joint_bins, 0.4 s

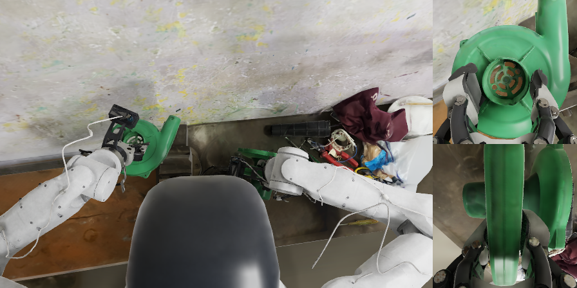R joints -4 -30 -1 -123 -28 -7 72, 377 -183 184, 29 12 -95, 93 -28 25, 32. L joints 29 -28 -32 -125 26 31 -58, 467 185 287, 66 -21 -72, -41 -90 -11, 64. Camera 56 -31 1208, 39 -2 -92, -6 -100 -1

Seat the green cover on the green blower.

116 150 109 104 49 122 93 1 128 128 128 128 128 128 128 47
